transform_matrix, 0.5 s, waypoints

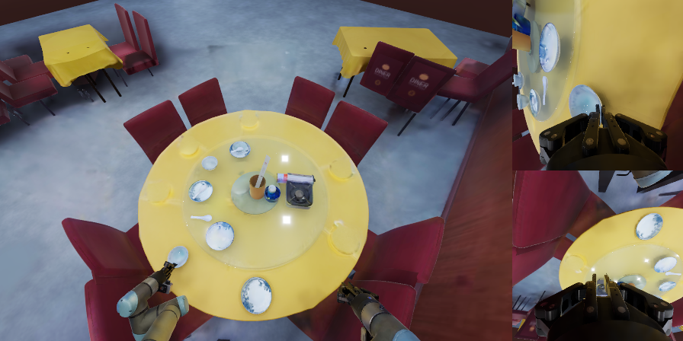R 369 -303 407, 46 1 -89, -1 100 0, 19. L 440 480 43, 58 -16 -80, -78 21 -60, 5. Camera 312 24 1224, 55 3 -83, 5 -100 0
right matrix: -0.885 -0.007 0.465 0.369 -0.005 1.000 0.007 -0.303 -0.465 0.004 -0.885 0.407; gripper: 0.019
left matrix: -0.261 -0.775 0.575 0.440 -0.965 0.208 -0.157 0.480 0.002 -0.596 -0.803 0.043; gripper: 0.005

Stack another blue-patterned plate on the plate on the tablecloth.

right gripper: 0.020
left matrix: -0.261 -0.777 0.574 0.432 -0.965 0.207 -0.158 0.481 0.004 -0.595 -0.804 0.053; gripper: 0.018
